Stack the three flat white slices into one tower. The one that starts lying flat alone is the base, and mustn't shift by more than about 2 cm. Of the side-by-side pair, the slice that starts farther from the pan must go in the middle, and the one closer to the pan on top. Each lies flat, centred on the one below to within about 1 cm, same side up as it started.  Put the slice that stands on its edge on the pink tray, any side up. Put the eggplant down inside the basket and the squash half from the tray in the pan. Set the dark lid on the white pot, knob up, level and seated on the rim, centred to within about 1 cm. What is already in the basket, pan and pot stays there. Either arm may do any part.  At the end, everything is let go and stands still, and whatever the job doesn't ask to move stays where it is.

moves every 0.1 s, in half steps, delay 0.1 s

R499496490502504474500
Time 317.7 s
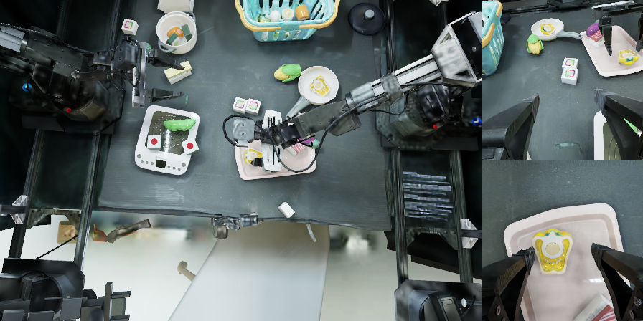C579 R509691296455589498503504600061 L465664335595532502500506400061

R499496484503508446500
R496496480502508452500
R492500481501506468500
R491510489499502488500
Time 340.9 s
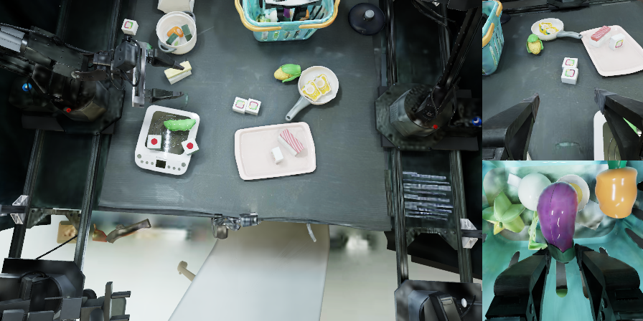C579 R534689393500600499600500508023 L465665335595532502500506400061

R496490504
R496490504
R496490504
R498492502
R498492502
R496492502
R498492502
R498492502
R498494502
R498494502
R498496500
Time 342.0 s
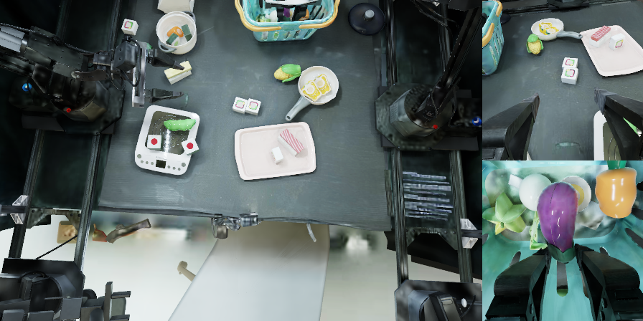C579 R533688393500600500600500508023 L465665335595532502500506400061

hold
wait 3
R498498500500500500520
R498500500500500500520
R498502500500500500517
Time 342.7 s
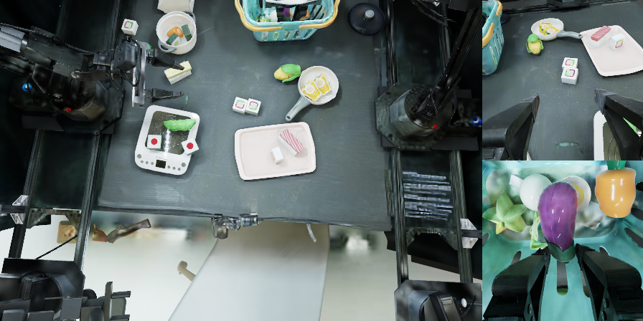C579 R533688393500600500600500508032 L465665335595532502500506400061

hold
hold
hold
hold
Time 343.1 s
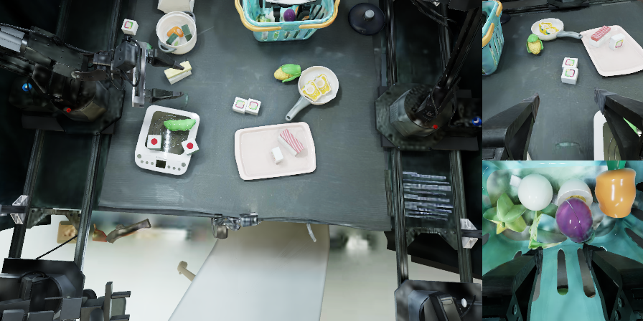C579 R533688393500600500600500508042 L465665335595532502500506400061

hold
hold
hold
R502472500503500506500
R500440502511500513500
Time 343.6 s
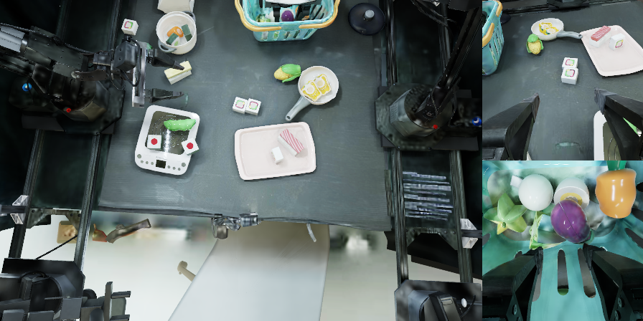C579 R533688394499600500600501508042 L465665335595532502500506400061

R516396503526498528500
R534372507539496541500
R569374516548496546519
R600390525553496543519
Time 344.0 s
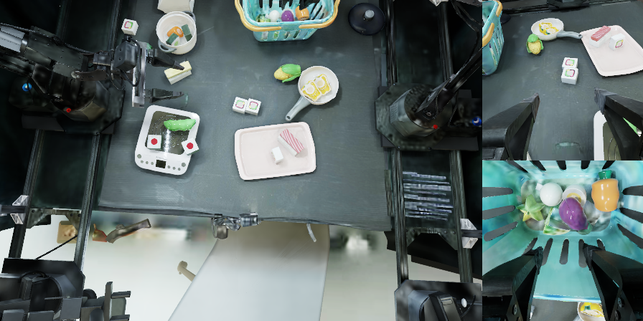C579 R535669395480596518598519511046 L465665335595532502500506400061

R632432533555500533511
R648466535558502523500
R656506533557502509500
R656534531554502499500
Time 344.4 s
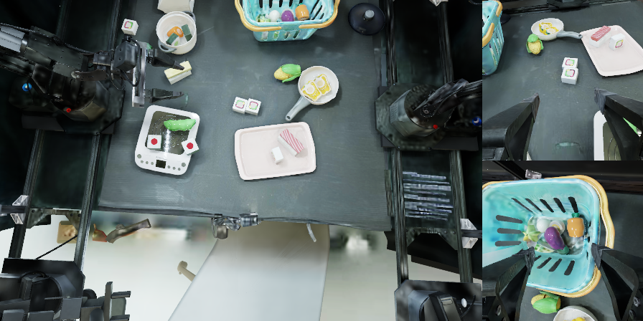C579 R557654401461578549592533521060 L465665335595532502500506400061

R652564531547504486500
R650580529542506479500
R636600524527506470500
R629616521515508467500
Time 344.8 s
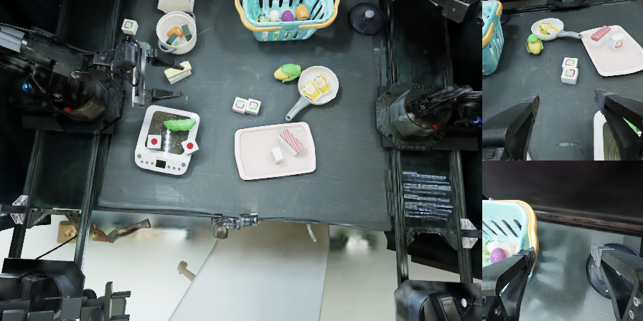C579 R583660407467560572594518528060 L465665335595532502500506400061

R593622512501504470500
R562622501490498473500
R529602492489496483500
R513584489491500493500
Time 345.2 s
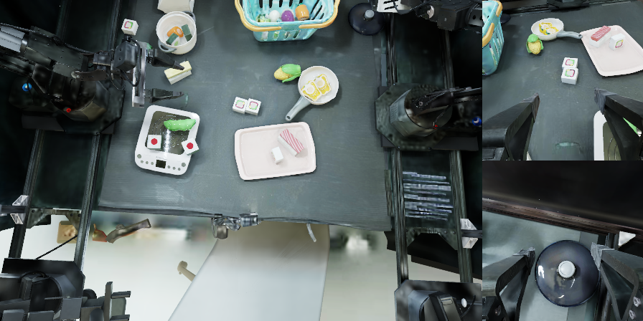C579 R598676411478561576596501527060 L465665335595532502500506400061

R507558489492502497500
R507542487492502497500
R505532484492500497500
R505530484492500497500
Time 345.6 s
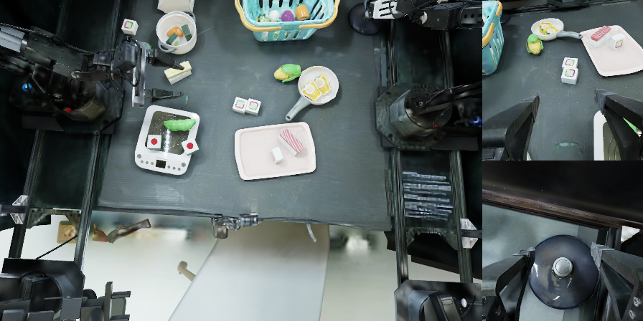C579 R599681412479561576596500527060 L465665335595532502500506400061

R505530484492500497500
R505530484490500497500
R505520490494500499500
R503514492
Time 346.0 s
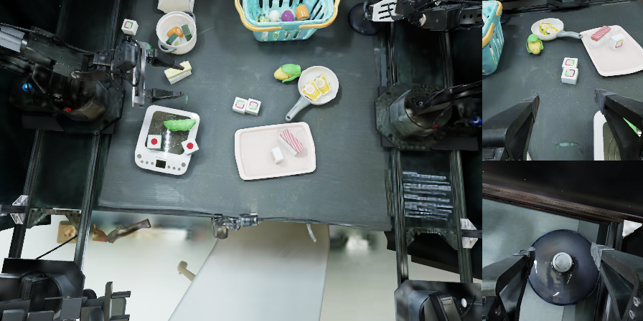C579 R599683411479563575596500527060 L465665335595532502500506400061

R502506496
hold
hold
hold
hold
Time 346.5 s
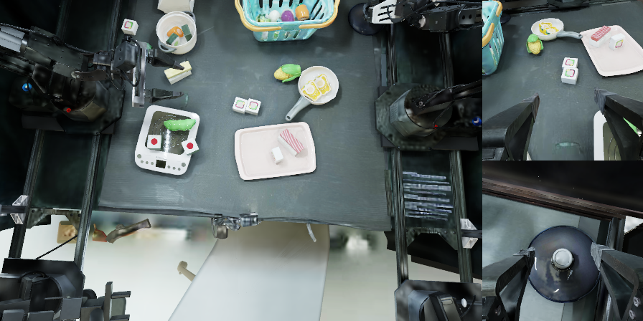C579 R599685410479564574596500527060 L465665335595532502500506400061

hold
hold
R500516502
R500532504
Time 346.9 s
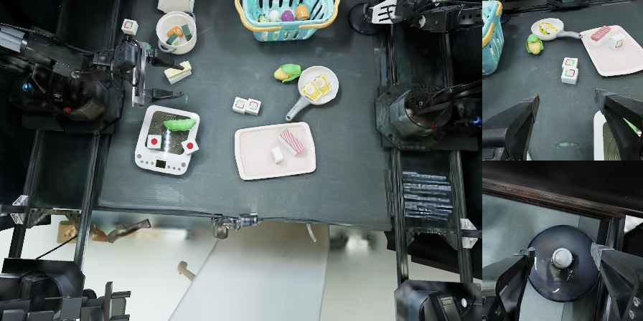C579 R599685410479564574596500527060 L465665335595532502500506400061

R499534506
R500530504
R500526502
R500524502
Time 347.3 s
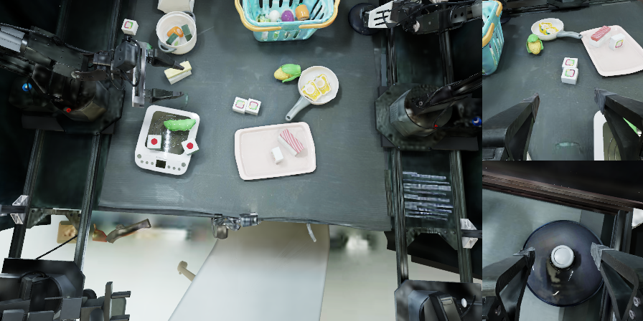C579 R599691411479564574596501527060 L465665335595532502500506400061

R500516500
R500506500
hold
hold
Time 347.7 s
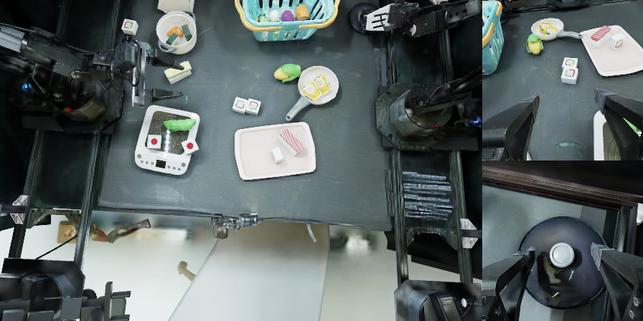C579 R599693411479564574596501527060 L465665335595532502500506400061

hold
R500500500500498498460
R500500498500498498460
R500500500500500498460
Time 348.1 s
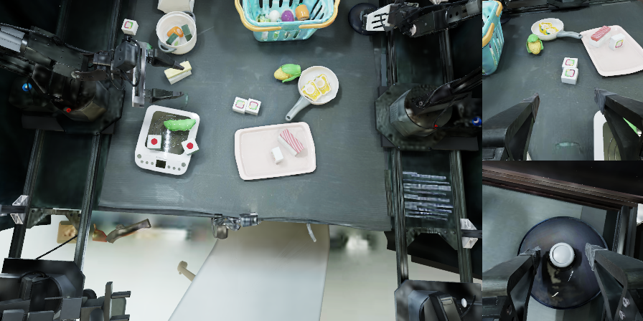C579 R599693411479564574596501527038 L465665335595532502500506400061

R500498500500500500473
R498500500500500500475
R500500500500500500475
R500500500500500500475
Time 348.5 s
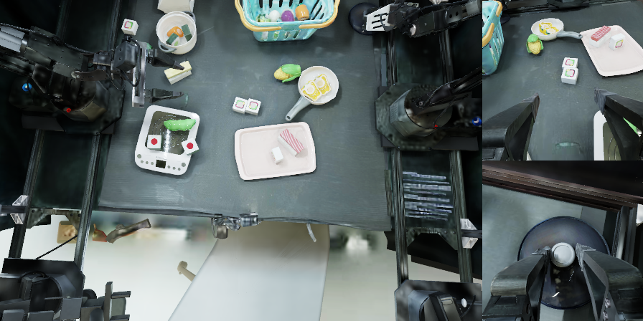C579 R599693411479564574596500527027 L465665335595532502500506400061

R498468500
R498436500
R488390501502498500490
R478358504504496500490
R454346498504488500490
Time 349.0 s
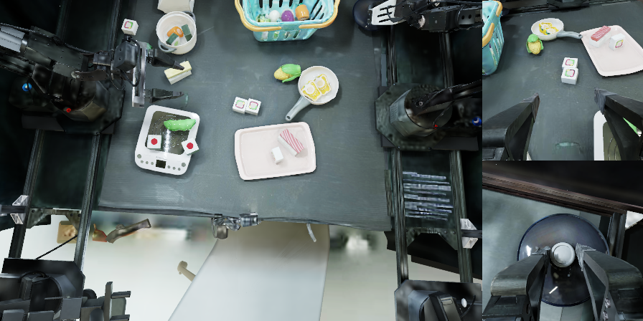C579 R599683409480566572596500527027 L465665335595532502500506400061

R434346492504480500490
R413354487504474500490
R401360484504470502490
R383374478504464502490
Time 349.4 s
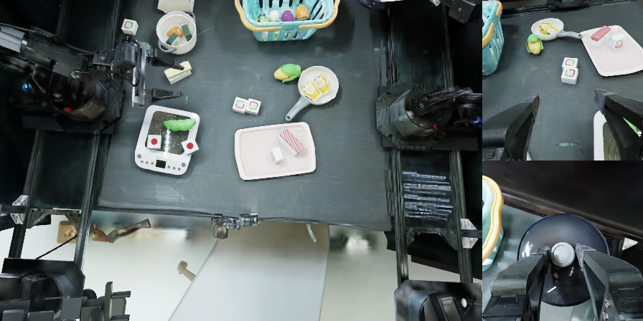C579 R589659406472566570592499538026 L465665335595532502500506400061

R373382477504462502490
R362400472504462504490
R356410470504460504490
R350426467502460504490
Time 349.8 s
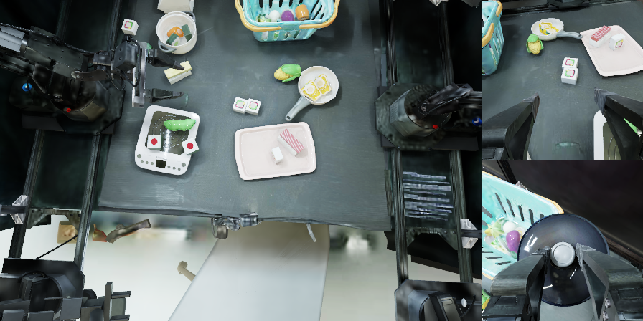C579 R568643401457566562582499558026 L465665335595532502500506400061

R346438467502462504490
R340450466502462504490
R336460464504464504490
R338474464504466504490
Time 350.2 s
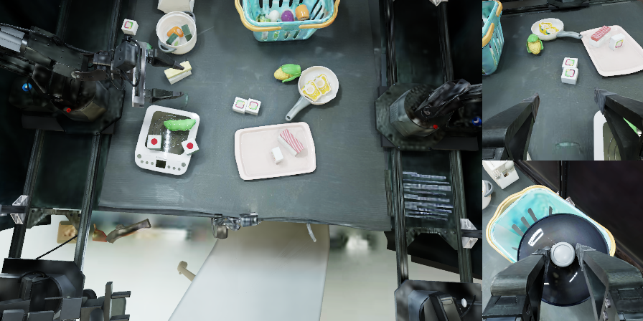C579 R543635395444566550567500575026 L465665335595532502500506400061

R338484464504468504490
R338498464502472504490
R338504466501474506490
R342518467503476506490
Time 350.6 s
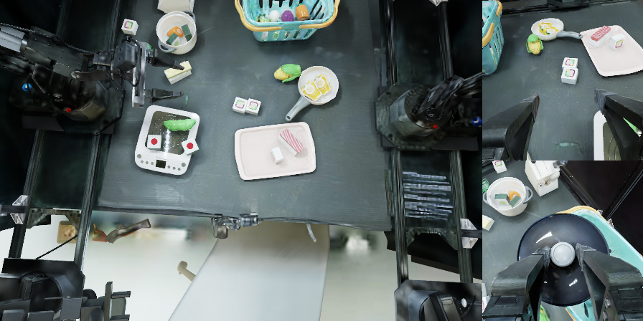C579 R517637389437567539552499585026 L465665335595532502500506400061

R344526469503478508490
R352542471503480508490
R358554476503482508490
R369566481501486508490
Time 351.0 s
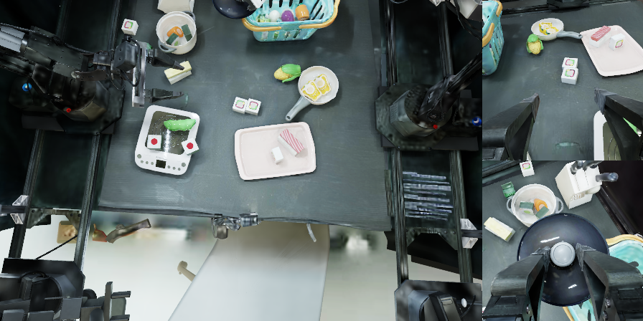C579 R492648384432567531541500591026 L465665335595532502500506400061

R375574483501488508490
R390574491503492508490
R400574498503494508490
R417542503503496508490
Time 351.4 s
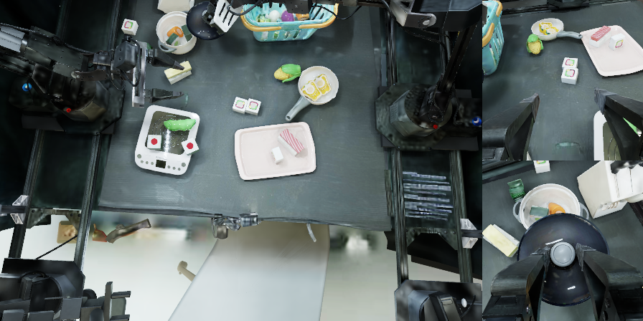C579 R474668383431568526535500593026 L465665335595532502500506400061

R431514506503498510490
R441490509503498510490
R447480508503498510490
R462472501501498508490
